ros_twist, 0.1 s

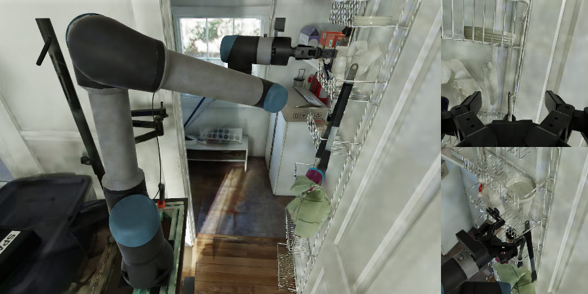R 528 234 559, 95 -32 0, -31 -94 15, 85. Camera 196 -374 659, 5 84 -54, 100 -6 0

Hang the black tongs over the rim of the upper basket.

finished: true
